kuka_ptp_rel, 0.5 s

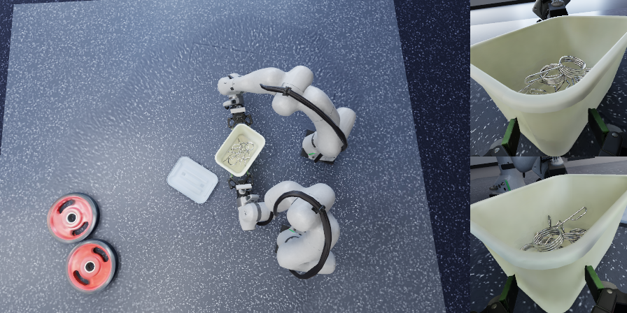R joints -11 47 -6 -102 49 80 -158, 454 -235 78, -43 86 -26, 90 44 0, 87. L joints -81 39 50 -155 -151 89 157, 405 -12 77, 43 -87 -26, -90 -44 0, 88. Camera 394 99 1445, 4 -13 -99, -96 -29 0

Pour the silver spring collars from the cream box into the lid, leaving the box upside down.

R: PTP_REL {A1 -3.38, A2 -0.92, A3 4.80, A4 -1.56, A5 -1.59, A6 2.78, A7 1.36}
L: PTP_REL {A1 -2.54, A2 1.42, A3 0.63, A4 0.79, A5 -2.07, A6 0.44, A7 -1.65}
L: GRIP(87.3)
